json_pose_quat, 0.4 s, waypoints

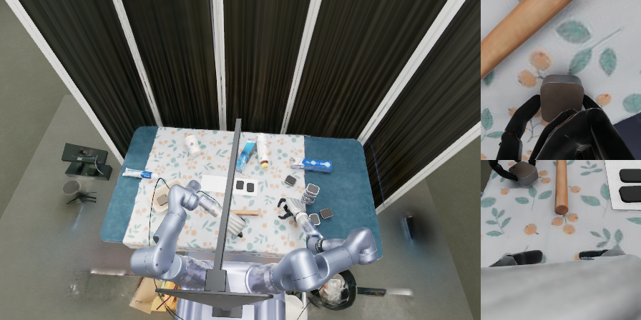R 351 -208 48, -7 76 -64, 100 5 -5, 44, tips -14 90 125, -25 127 141, -30 80 93, -38 85 71, -52 85 59. L 256 1 22, -12 7 -99, -56 -83 1, 46, tips 23 89 122, 42 128 137, 34 78 80, 43 82 63, 56 84 49. Camera -140 -34 1329, 52 3 -86, 7 -100 1
{"right": {"position": [0.351, -0.208, 0.048], "rotation": [0.321, -0.634, -0.648, -0.275], "gripper": 0.044, "thumb": [-0.014, 0.090, 0.125], "index": [-0.025, 0.127, 0.141], "middle": [-0.030, 0.080, 0.093], "ring": [-0.038, 0.085, 0.071], "little": [-0.052, 0.085, 0.059]}, "left": {"position": [0.256, 0.001, 0.022], "rotation": [0.017, -0.953, 0.295, 0.067], "gripper": 0.046, "thumb": [0.023, 0.089, 0.122], "index": [0.042, 0.128, 0.137], "middle": [0.034, 0.078, 0.080], "ring": [0.043, 0.082, 0.063], "little": [0.056, 0.084, 0.049]}}

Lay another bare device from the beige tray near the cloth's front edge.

{"right": {"gripper": 0.042}, "left": {"position": [0.254, 0.002, 0.017], "rotation": [0.018, -0.953, 0.295, 0.067], "gripper": 0.063, "thumb": [0.024, 0.085, 0.125], "index": [0.042, 0.132, 0.138]}}
